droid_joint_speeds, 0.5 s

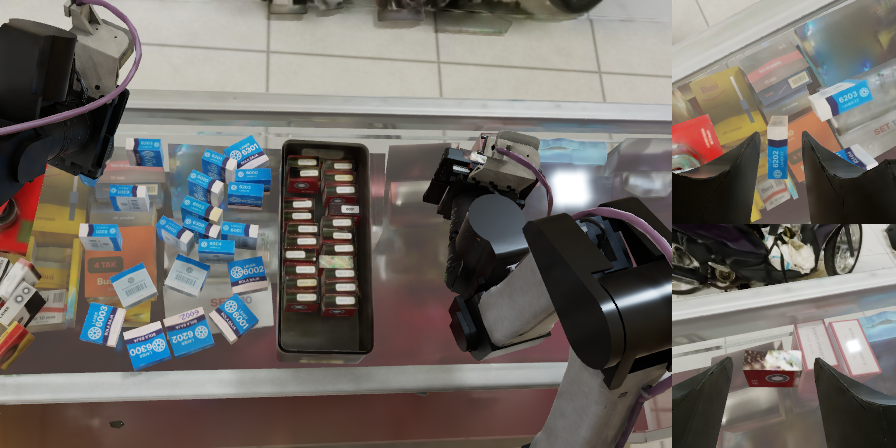R joints 13 114 23 82 27 5, 405 -289 31, 96 -23 -16, -23 -97 -1, 62. L joints -19 103 65 -13 4 5, 410 164 58, 58 -27 -77, -43 -91 -1, 30. Camera -4 12 853, 36 -14 -92, -5 -99 13

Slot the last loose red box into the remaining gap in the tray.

[-0.23, -0.91, 0.15, -0.93, -0.35, -0.05, 0.29, 0.00, -0.12, 0.26, -0.23, 0.00, 0.00, 0.65]
